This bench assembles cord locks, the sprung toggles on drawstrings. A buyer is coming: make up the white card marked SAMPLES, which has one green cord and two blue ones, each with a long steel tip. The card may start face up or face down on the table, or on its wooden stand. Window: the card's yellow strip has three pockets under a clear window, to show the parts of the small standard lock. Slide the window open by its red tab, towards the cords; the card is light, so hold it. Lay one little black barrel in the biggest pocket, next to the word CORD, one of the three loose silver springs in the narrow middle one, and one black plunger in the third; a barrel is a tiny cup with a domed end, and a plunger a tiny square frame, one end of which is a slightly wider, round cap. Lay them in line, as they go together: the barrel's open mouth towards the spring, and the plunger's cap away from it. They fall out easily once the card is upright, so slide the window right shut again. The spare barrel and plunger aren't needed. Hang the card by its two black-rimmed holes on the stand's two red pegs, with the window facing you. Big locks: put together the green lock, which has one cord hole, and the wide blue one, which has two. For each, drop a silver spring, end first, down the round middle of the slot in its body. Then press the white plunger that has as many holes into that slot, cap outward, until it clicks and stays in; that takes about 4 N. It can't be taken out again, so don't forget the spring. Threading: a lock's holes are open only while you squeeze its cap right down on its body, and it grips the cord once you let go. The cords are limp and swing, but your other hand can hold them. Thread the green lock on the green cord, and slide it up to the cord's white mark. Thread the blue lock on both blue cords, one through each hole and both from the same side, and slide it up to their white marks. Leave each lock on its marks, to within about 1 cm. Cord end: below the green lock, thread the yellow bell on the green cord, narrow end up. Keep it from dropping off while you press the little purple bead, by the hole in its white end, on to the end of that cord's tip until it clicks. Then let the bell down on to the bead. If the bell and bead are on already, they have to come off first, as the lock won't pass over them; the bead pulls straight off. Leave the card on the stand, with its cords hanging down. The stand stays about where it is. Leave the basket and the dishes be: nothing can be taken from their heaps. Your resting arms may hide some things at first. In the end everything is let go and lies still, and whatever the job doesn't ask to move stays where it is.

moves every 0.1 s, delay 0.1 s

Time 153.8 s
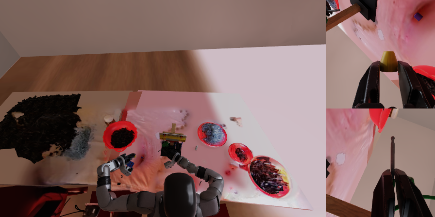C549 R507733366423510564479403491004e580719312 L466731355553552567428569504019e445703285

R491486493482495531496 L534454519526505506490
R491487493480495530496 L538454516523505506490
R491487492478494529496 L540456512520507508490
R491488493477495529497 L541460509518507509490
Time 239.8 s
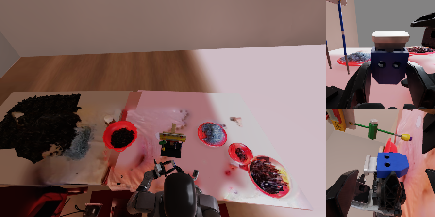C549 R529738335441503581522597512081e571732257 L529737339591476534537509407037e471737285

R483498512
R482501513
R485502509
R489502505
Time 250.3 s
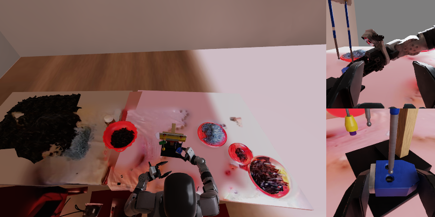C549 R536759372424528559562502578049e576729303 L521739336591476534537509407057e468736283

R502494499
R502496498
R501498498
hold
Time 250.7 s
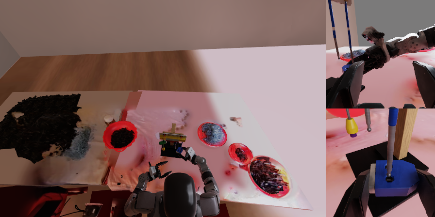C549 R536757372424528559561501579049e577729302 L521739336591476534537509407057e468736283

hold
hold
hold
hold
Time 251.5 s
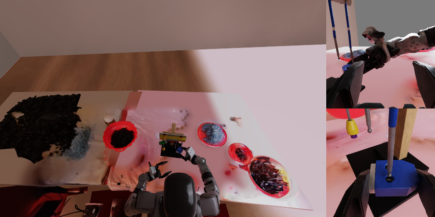C549 R537757372424528559562502578049e577729302 L521739336591476534537509407057e468736283

R500494500
R500493500
R500492500
R499492500
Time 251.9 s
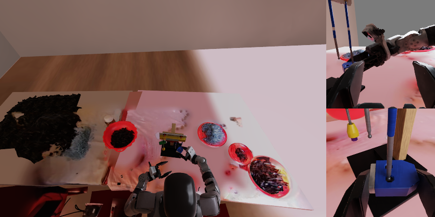C549 R537755372424528559562502578049e578729301 L521739336591476534537509407057e468736283

R499491500
R498491500
R495494500
R491496499
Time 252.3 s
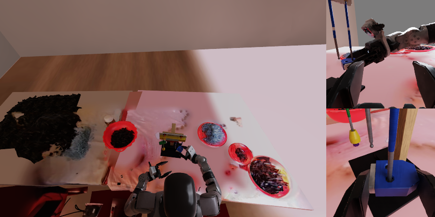C549 R536752372424528559562502578049e579728301 L521739336591476534537509407057e468736283

R489498499
R487499498
R487500497
R487500498
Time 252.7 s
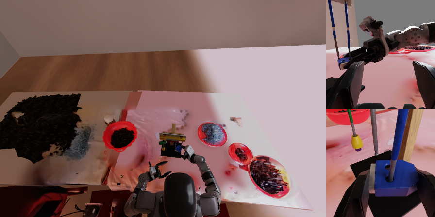C549 R533751372425527560563503578049e578729301 L521739336591476534537509407057e468736283

R489500498
R491500498
R494500499
R496500499
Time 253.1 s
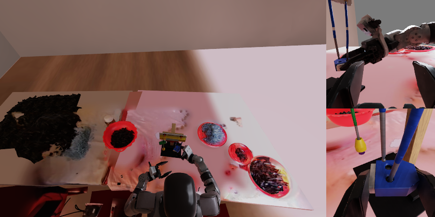C549 R531751371424527560563503578049e578729301 L521739336591476534537509407057e468736283

R497501499
R497501499
R498501499
R497501499
R497501499
R498501499
R497501499
R497501499
R497501499
R497501499
R498501499
hold
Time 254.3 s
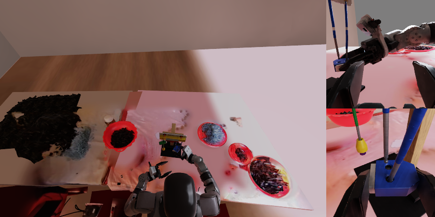C549 R530751371424527560562503578049e578729301 L521739336591476534537509407057e468736283

hold
R499499499
R499498499
R500498498
R501498499
hold
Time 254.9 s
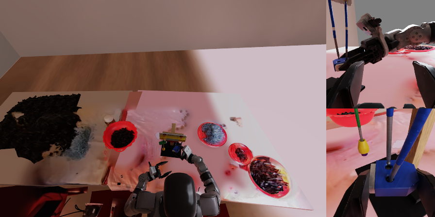C549 R530750371424527559562503578049e578729300 L521739336591476534537509407057e468736283

hold
hold
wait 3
R501498500
R501497500
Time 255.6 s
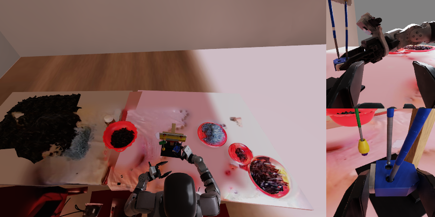C549 R530750371424528559562502579049e578729300 L521739336591476534537509407057e468736283

R501495500
R500493500
R500492500
R500491500
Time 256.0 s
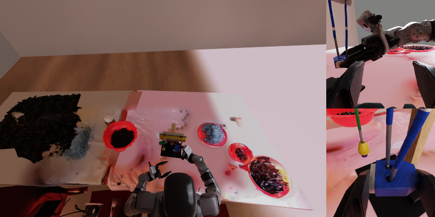C549 R530748371424528559562502579049e579729300 L521739336591476534537509407057e468736283

R500490500
R499488500
R499486500
R499484501
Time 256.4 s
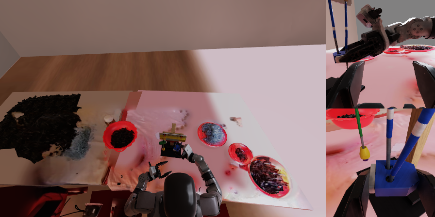C549 R530745370424528559562502578049e580728301 L521739336591476534537509407057e468736283

R500484501500494501490
R500485501500489501490
R502491502500484501490
R504495502500481501490
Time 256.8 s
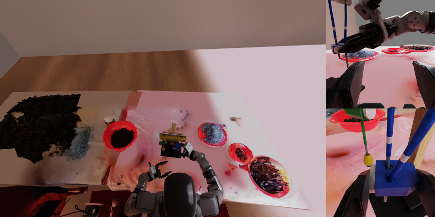C549 R530740371418528550553502585049e581725304 L521739336591476534537509407057e468736283

R505498501500480500490
R506500500499481500490
R505502500499485499490
R503502499499489500490
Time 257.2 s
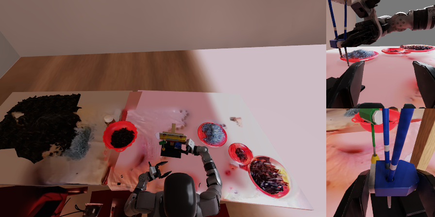C549 R532739371409528530532502595049e579720311 L521739336591476534537509407057e468736283

R502503499500494500490
R501502500
hold
R498499501
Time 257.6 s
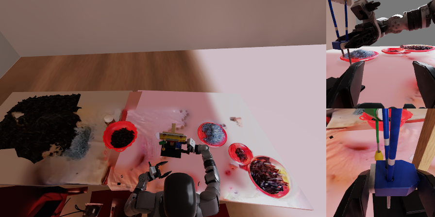C549 R533740371407528526528503596049e578718314 L521739336591476534537509407057e468736283

R498498501
R498498501
R498498501
R498498501
R498498501
R498498501
R498498501
R499498501
hold
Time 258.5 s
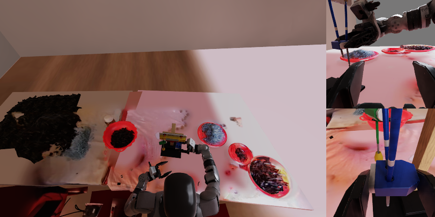C549 R532739371407527526527502596049e577718315 L521739336591476534537509407057e468736283

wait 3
R500497500
R500493500
R500488500
R500484500
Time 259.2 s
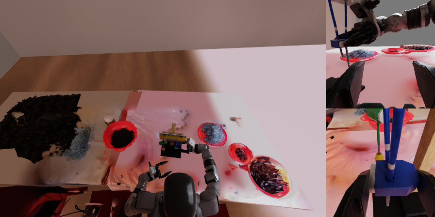C549 R532738371407528525526502596049e578717315 L521739336591476534537509407057e468736283

R500482500
R500481500
R501485501
R501487501
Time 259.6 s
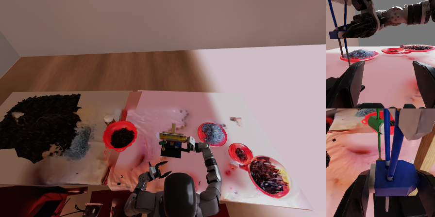C549 R532733371407529524526502597049e580716314 L521739336591476534537509407057e468736283

R501491502
R502494502
R501496502
R502497501
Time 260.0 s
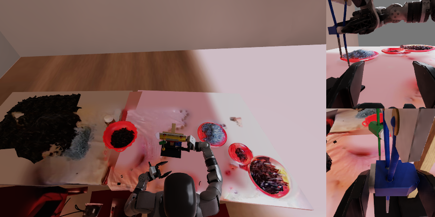C549 R532731371407529524526502597049e580716314 L521739336591476534537509407057e468736283

R502497501
R502497501
R502497501
R502497501
R502497501
R502497501
R502497501
R502497501
R501498501
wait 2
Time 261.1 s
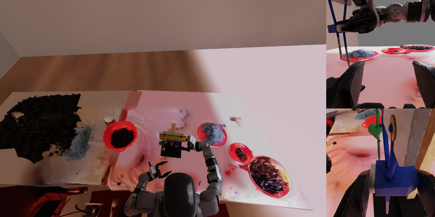C549 R532731371407528525526502596049e581716314 L521739336591476534537509407057e468736283

hold
R501500500500500500528
R501500500500500500528
R501500500500500500519
hold
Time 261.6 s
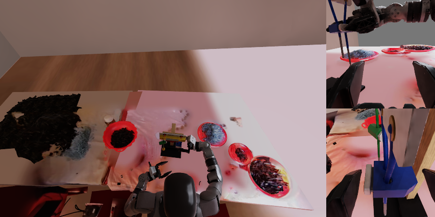C549 R532731371407528525526502596075e581716314 L521739336591476534537509407057e468736283

hold
hold
hold
hold
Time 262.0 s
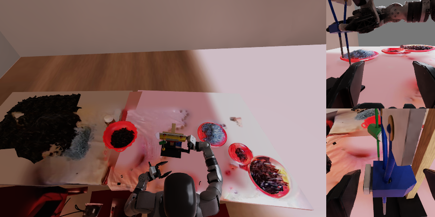C549 R532731371407528525527502596075e581715314 L521739336591476534537509407057e468736283

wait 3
R507498499
R514497497
R523494494
R528493491
